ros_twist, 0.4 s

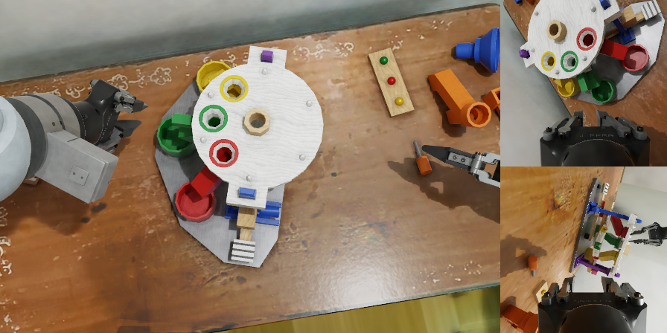R 504 -227 108, 40 86 -30, -18 40 90, 44. L 546 150 143, 38 -27 -88, -78 42 -47, 22. Camera 308 -7 864, 23 2 -97, 0 -100 -2

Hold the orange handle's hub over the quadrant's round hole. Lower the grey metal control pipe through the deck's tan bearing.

right_twist: {linear: {x: -0.017, y: -0.072, z: -0.023}, angular: {x: 0.19, y: 0.54, z: -0.40}}
right_gripper: {position: 0.045}
left_twist: {linear: {x: -0.006, y: 0.039, z: -0.002}, angular: {x: 0.34, y: -0.53, z: -0.33}}
left_gripper: {position: 0.022}
